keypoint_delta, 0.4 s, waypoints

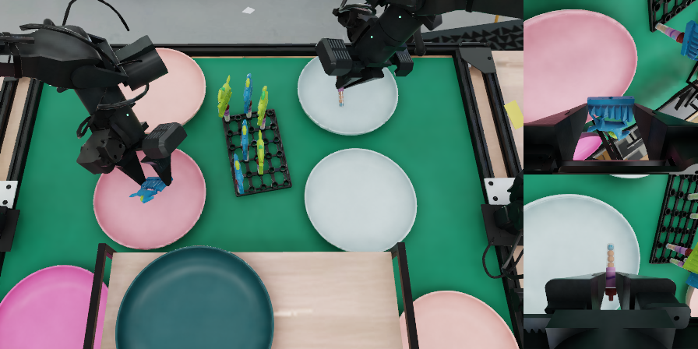R 152 668 465, -40 91 -9, -86 -41 -29, 10. L -176 663 274, 35 78 -52, 85 -50 -18, 54. Camera 749, 0 92 39, 100 0 0

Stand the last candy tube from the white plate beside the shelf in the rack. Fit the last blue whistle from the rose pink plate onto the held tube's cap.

R496485455457481533480488527 L507505521521466508593429464
